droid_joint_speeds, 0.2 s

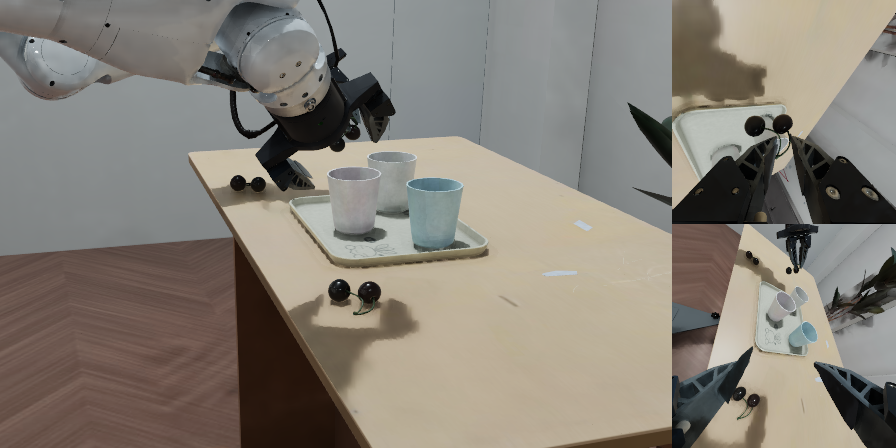R joints -46 -18 30 -95 17 -7 37, 489 -208 160, 48 62 -62, 83 -8 55, 80. L joints 56 -96 -113 -77 -106 8 77, 611 187 131, 62 -37 -70, 79 33 52, 16. Camera 226 -1165 387, 25 92 -30, 97 -26 0

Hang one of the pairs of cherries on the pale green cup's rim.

[-0.07, -0.28, 0.01, 1.00, 1.21, 0.10, 0.80, 0.00, -0.45, -0.34, -0.42, 0.50, -0.23, -0.95, 0.23, 1.00]
